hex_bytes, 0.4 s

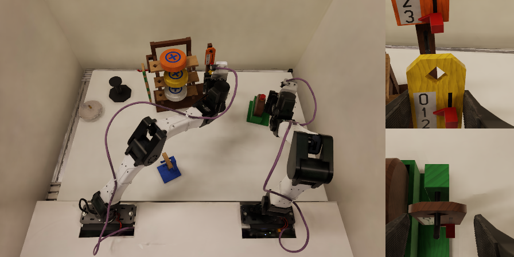R 380 841 619, 24 41 88, 97 -1 -26, 51. L 93 749 689, -5 5 100, 100 1 5, 40. Camera 964, 1 86 50, 100 -1 0

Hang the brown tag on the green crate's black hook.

8008008008008008006528007F98478128197DAA54
